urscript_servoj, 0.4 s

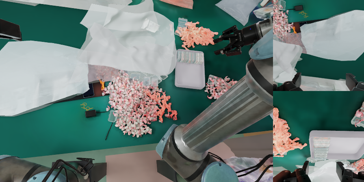R joints 44 -65 94 -88 -56 -137, 546 -412 131, 10 70 -71, -99 15 0, 59. L joints 72 -127 112 -103 -81 -16, 373 313 432, 48 1 -88, -1 100 1, 88. Camera 90 11 771, 36 -5 -93, -5 -100 4
servoj([0.7645, -1.1297, 1.6416, -1.5385, -0.9768, -2.3993]) # right
rq_move(83) # right
servoj([1.2603, -2.2084, 1.9544, -1.7898, -1.4105, -0.2816]) # left
rq_move(0) # left

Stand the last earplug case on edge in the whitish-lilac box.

halt
